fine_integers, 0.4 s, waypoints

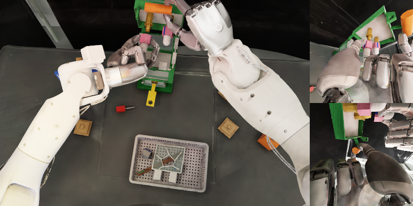R 651 -12 379, 63 72 -30, -49 7 -87, 19, tips -46 -79 197, -44 -106 196, -25 -77 96, -5 -80 91, 13 -87 82. L 631 44 275, 94 -34 4, -34 -94 6, 26, tips -45 78 195, -44 113 195, -25 77 98, -4 79 93, 14 85 83. Camera 237 13 950, 30 0 -95, 1 -100 0
65149,-1155,37898,-15825,10215,-1998,1903,-4577,-7938,19669,-4357,-10636,19611,-2545,-7740,9638,-525,-8040,9074,1281,-8658,8152,63063,4433,27539,19797,-2865,20329,2585,-4470,7762,19505,-4406,11304,19545,-2530,7707,9790,-400,7895,9318,1434,8477,8250

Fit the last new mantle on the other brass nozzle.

65205,-1130,37857,-15797,10289,-2050,0,-4588,-7920,19678,-4358,-10642,19612,-2546,-7741,9637,-521,-8034,9081,1280,-8659,8151,63466,4237,27539,19775,-2887,20330,1073,-4476,7741,19511,-4394,11277,19536,-2526,7702,9797,-405,7903,9308,1434,8477,8250
